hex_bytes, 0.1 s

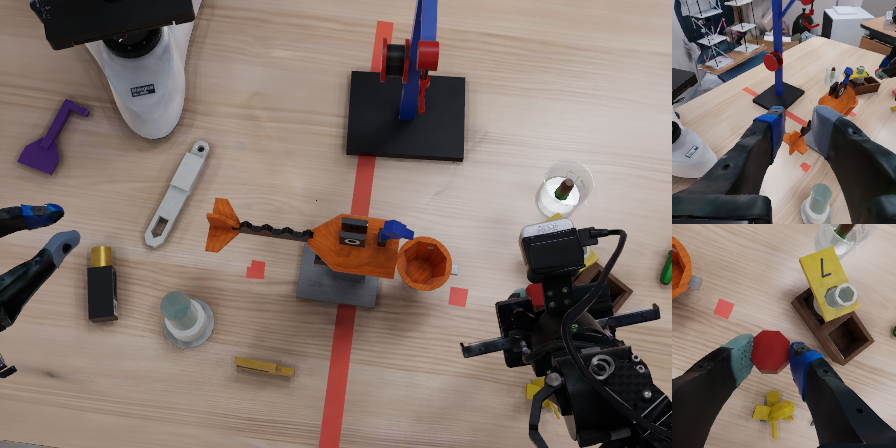R 188 797 194, 0 83 55, 98 -12 17, 24. L -211 640 211, 83 10 54, 54 0 -84, 17. Camera 910, 0 95 32, 100 0 0

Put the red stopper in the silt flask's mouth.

8798A186B7A888D8D8FFF800800800800800800CDD
